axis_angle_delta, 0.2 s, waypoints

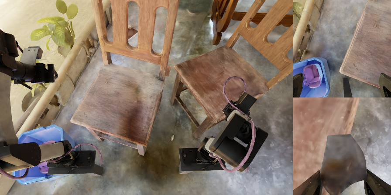R 215 -511 556, 43 -48 -76, -71 -70 3, 48. L 270 355 815, 48 1 -88, 2 -100 0, 90. Camera -134 -44 1367, 47 -1 -88, -2 -100 0

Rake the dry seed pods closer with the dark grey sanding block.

right position: 3.8 1.0 0.3; rotation: -0.58 -0.66 0.47 9.0; gripper: 0.5
left position: 0.0 0.0 0.0
